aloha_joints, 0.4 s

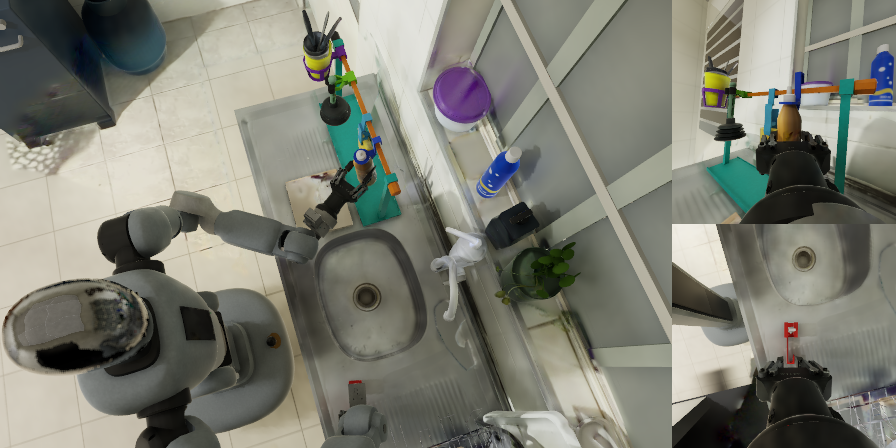R joints -111 -57 37 115 73 -24 -24, 356 -302 71, 0 1 -100, 97 -24 0, 27. L joints 61 -63 -1 -103 -23 -1 -68, 588 337 211, 82 56 12, 56 -83 9, 53. Camera 347 -166 1444, 8 28 -96, 96 -29 0
[1.069, -1.105, -0.024, -1.794, -0.394, -0.026, -1.184, 0.52, -1.939, -0.998, 0.641, 2.000, 1.268, -0.417, -0.415, 0.26]

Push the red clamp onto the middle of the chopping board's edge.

[1.068, -1.131, -0.036, -1.759, -0.383, -0.035, -1.166, 0.12, -1.939, -0.998, 0.641, 2.000, 1.268, -0.417, -0.415, 0.26]
